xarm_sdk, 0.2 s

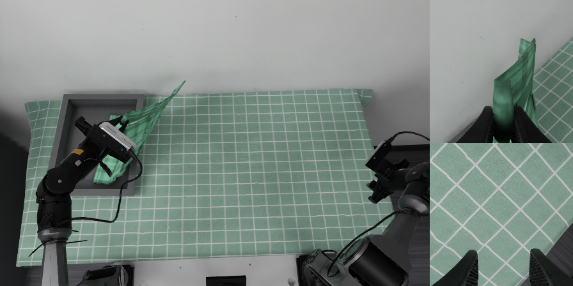R 229 -475 170, 25 -2 -97, 68 -70 19, 35. L 358 216 359, 81 -41 -41, -56 -74 -37, 11. Camera 13 3 1046, 38 -2 -93, -5 -100 0
right.set_servo_cartesian([229.0, -475.3, 169.8, 168.9, -9.3, 46.0])
right.set_gripper_position(302)
left.set_servo_cartesian([358.0, 216.4, 358.7, -137.9, -56.3, -74.2])
left.set_gripper_position(97)

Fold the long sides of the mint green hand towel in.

right.set_servo_cartesian([229.1, -475.2, 169.9, 168.9, -9.4, 46.0])
right.set_gripper_position(294)
left.set_servo_cartesian([351.7, 187.8, 335.4, -141.7, -52.1, -75.6])
left.set_gripper_position(0)
